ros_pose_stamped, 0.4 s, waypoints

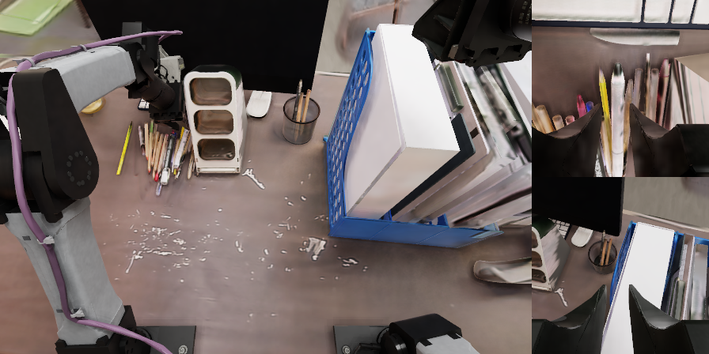R 318 -173 405, 93 17 -34, 18 -98 0, 20. L 495 218 35, 39 -15 -91, -6 -99 13, 26. Camera 55 -1 557, 48 0 -88, 0 -100 0
right_pose: {position: {x: 0.3176, y: -0.1731, z: 0.4049}, orientation: {x: -0.814, y: -0.073, z: -0.573, w: 0.050}}
right_gripper: {position: 0.0204}
left_pose: {position: {x: 0.4948, y: 0.2181, z: 0.0354}, orientation: {x: 0.977, y: -0.018, z: 0.201, w: 0.072}}
left_gripper: {position: 0.0259}

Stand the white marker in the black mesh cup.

right_pose: {position: {x: 0.3175, y: -0.1730, z: 0.4050}, orientation: {x: -0.814, y: -0.073, z: -0.574, w: 0.050}}
right_gripper: {position: 0.0211}
left_pose: {position: {x: 0.4940, y: 0.2166, z: 0.0351}, orientation: {x: 0.976, y: -0.018, z: 0.206, w: 0.074}}
left_gripper: {position: 0.0175}
